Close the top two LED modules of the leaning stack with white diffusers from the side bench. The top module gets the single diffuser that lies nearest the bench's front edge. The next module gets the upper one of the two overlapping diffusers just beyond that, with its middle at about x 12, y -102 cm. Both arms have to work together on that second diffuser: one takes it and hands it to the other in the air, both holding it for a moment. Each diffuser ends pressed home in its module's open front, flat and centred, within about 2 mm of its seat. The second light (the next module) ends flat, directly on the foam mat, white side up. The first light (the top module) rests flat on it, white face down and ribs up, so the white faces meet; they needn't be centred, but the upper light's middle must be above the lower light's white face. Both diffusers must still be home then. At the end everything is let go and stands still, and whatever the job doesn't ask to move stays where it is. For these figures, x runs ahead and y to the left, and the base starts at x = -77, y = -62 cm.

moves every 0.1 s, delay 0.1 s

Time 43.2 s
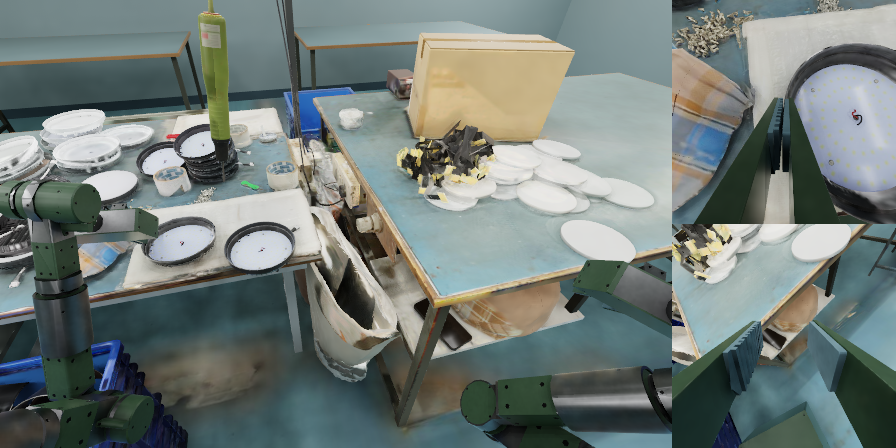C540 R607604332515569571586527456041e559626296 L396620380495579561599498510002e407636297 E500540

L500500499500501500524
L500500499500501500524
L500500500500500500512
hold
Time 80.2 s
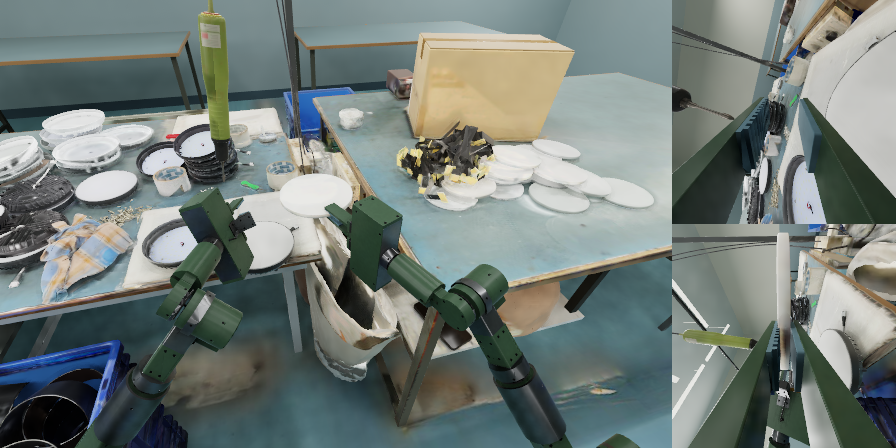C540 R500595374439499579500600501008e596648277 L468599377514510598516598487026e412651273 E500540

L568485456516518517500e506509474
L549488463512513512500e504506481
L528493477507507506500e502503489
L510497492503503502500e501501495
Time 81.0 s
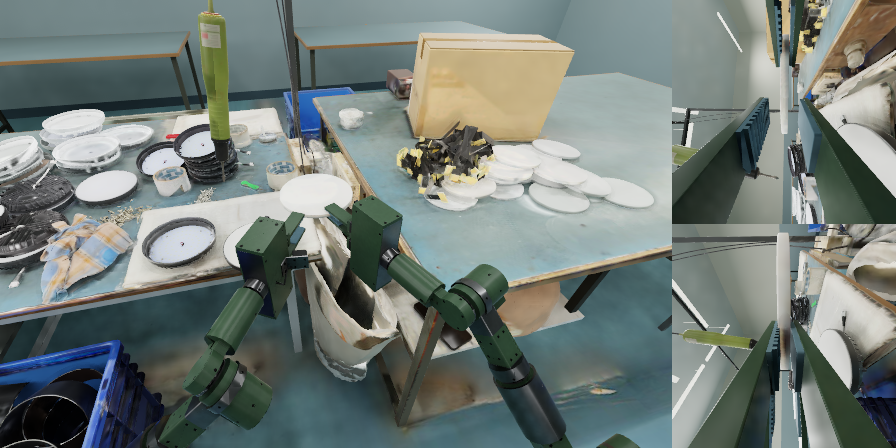C540 R500595374439499579500600501008e596648277 L486595364530498595500600502026e414654264 E500540

L500500503
L500500506
L501500507e513501493
L501499507e517502489
L501500505
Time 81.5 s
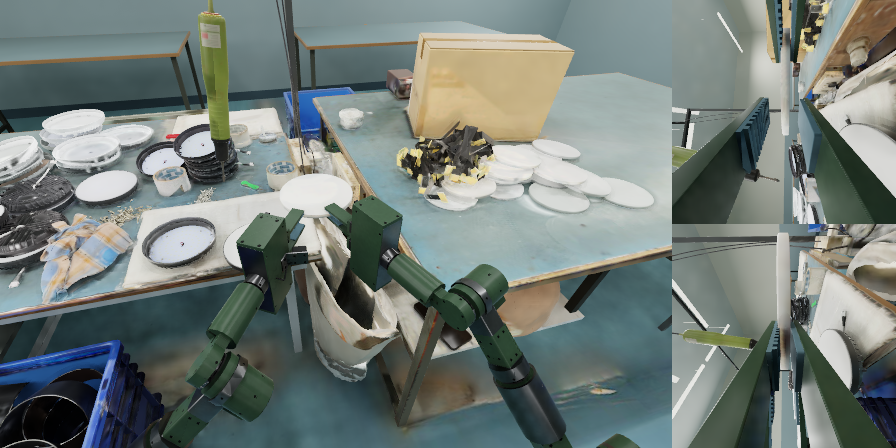C540 R500595374439499579500600501008e596648277 L486595366530498595500600502026e416654263 E500540

L500500504
L501500504
L501499504e512500494
L501499504e514500492
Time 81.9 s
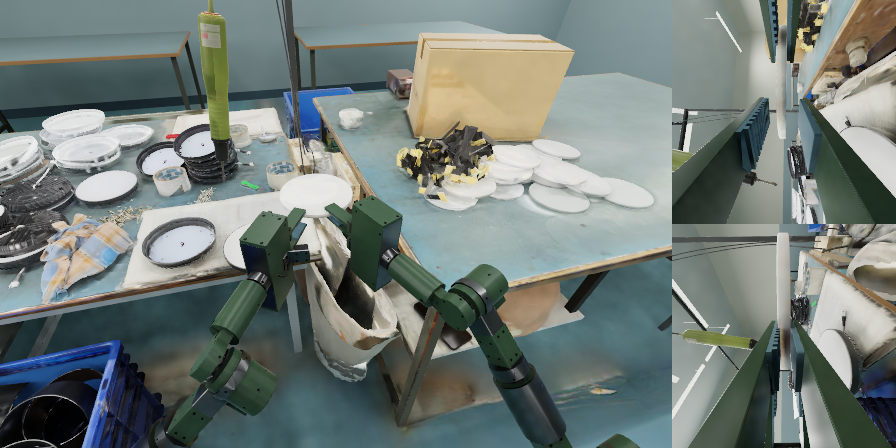C540 R500595374439499579500600501008e596648277 L487595369530498595500600502026e419654262 E500540

L502500503
L501500503
L501499503
L501499503e508499497
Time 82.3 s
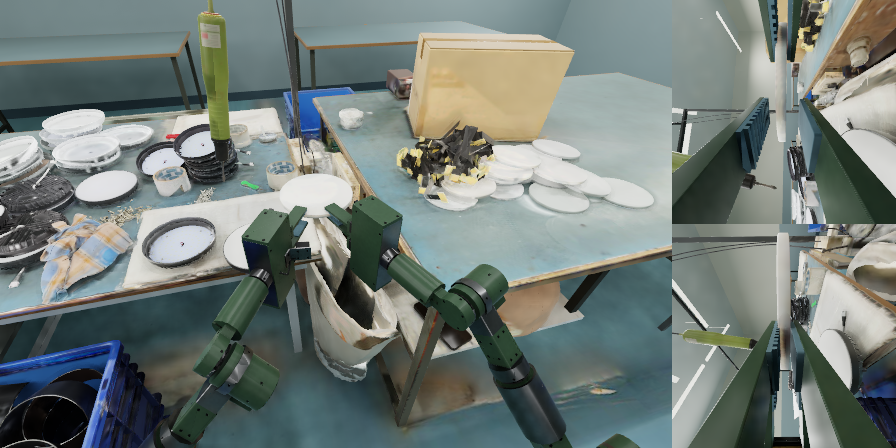C540 R500595374439499579500600501008e596648277 L487595370530498595500600502026e421654261 E500540

L501499504e509499497
L501500504
L501500504
L502499504
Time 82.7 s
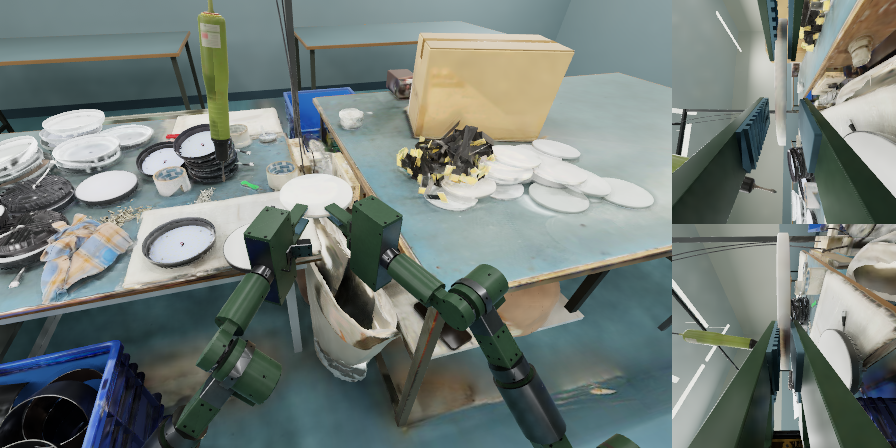C540 R500595374439499579500600501008e596648277 L488595372530498595500600502026e423654261 E500540

L501499503
hold
hold
L500499500500500500474
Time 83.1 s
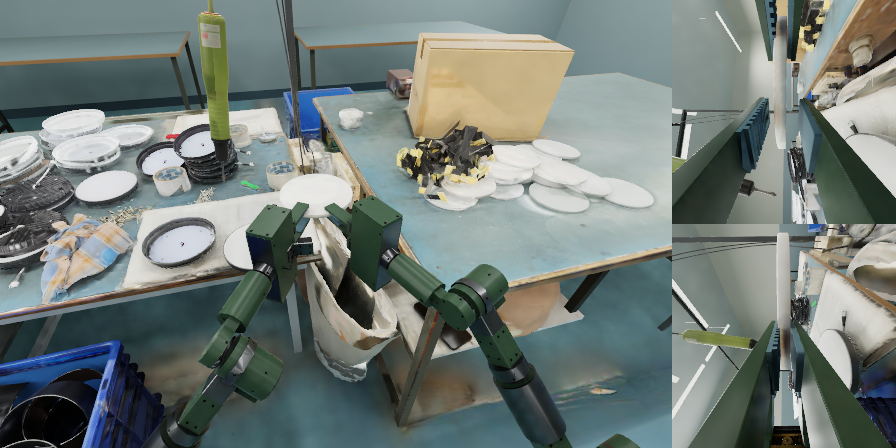C540 R500595374439499579500600501008e596648277 L488595372530498595500600502026e423654261 E500540

L500499500500500500474
L500500500500500500491
L501500500500500500492
L500499500500500500492
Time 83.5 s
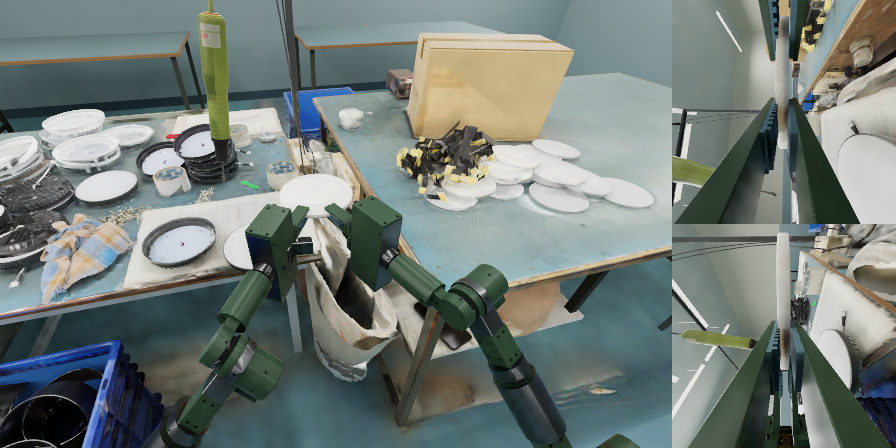C540 R500595374439499579500600501012e596648277 L488595372530498595500600502008e423654261 E500540

L500499500500500500492
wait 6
R500500500500500500516
R500499500500500500516
R500499500500500500507
hold
hold
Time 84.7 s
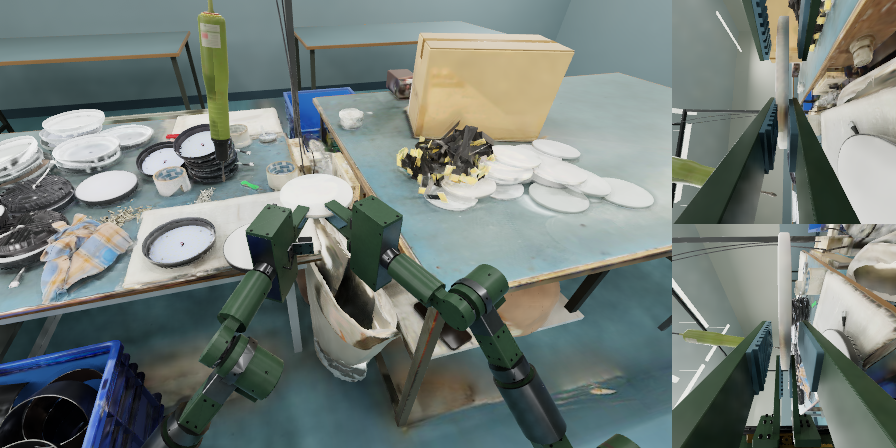C540 R500595374439499579500600501023e596649277 L488595372530498595500600502008e423654261 E500540

hold
R503500497500500500524
R506500493500500500524
R506500492499500500509
R506500493
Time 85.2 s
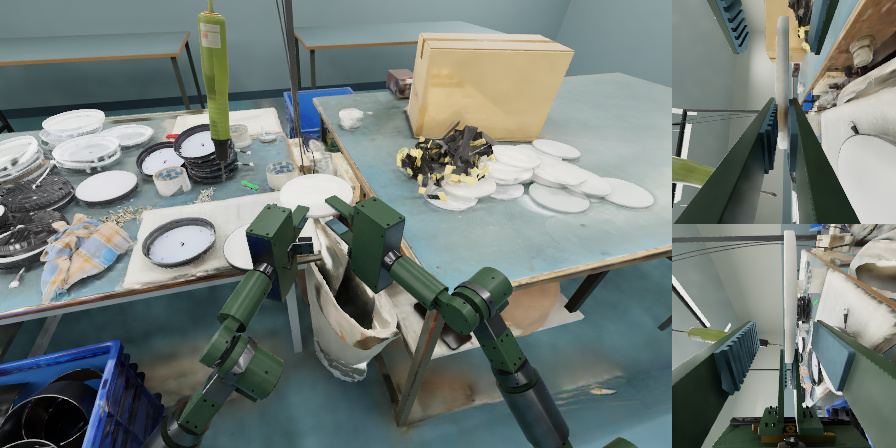C540 R501594371439499579499600501047e597649276 L488595372530498595500600502008e423654261 E500540

R505500494
R505500494
R504500494
R504500495
